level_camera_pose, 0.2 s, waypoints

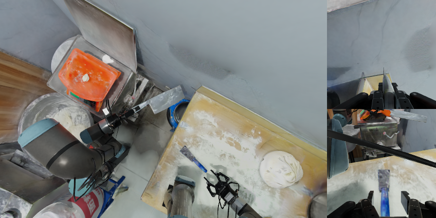R 282 900 -323, -55 64 53, 69 0 72, 53. L -135 829 69, 85 14 51, 23 -97 -12, 18. Camera 1023, 1 100 8, 100 -1 0
R570725169445564553569500572053 L466707267585514551523403488018

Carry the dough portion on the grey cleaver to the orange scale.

R570725169444564553569500573054 L488722256591511540515401493000
